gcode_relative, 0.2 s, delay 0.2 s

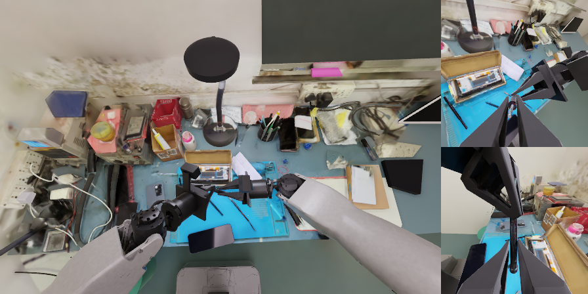R 516 -44 198, 0 98 -21, 100 0 0, 14. L 518 -13 246, 51 -55 -66, -42 -83 37, 14. Base. Head 0 63. Camera 415 -54 774, 41 1 -91, -2 -100 -3

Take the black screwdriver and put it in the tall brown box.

T1 G91 G1 X0.0 Y0.0 Z0.0 A0.0 B0.0 C0.0 S53.9
T2 G91 G1 X0.0 Y0.0 Z0.0 A0.0 B0.0 C0.0 S0.0
